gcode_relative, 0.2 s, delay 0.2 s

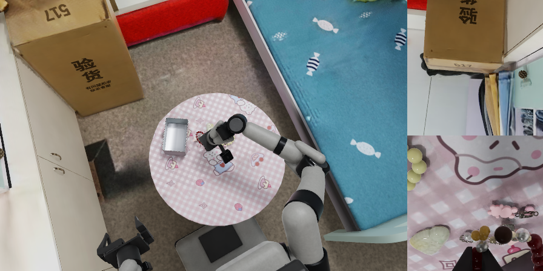R 474 -136 67, 26 4 -97, -12 99 1, 5. L 281 259 378, 78 -1 -62, -3 100 -4, 89. Camera 159 65 1291, 27 -15 -95, -48 -88 0

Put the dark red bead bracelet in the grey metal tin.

T1 G91 G1 X3.0 Y7.8 Z7.5 A0.1 B-0.1 C-3.6 S0.0
